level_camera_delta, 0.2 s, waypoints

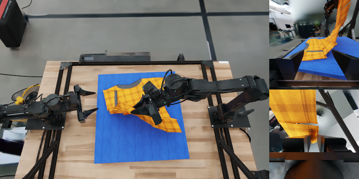R -9 666 236, -92 26 -30, 12 -54 -83, 12. L -205 847 352, 96 10 25, 24 8 -97, 80. Camera 1019, -1 90 44, 100 1 0

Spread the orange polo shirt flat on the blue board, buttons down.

R456571453510497483488 L500500500500500500500
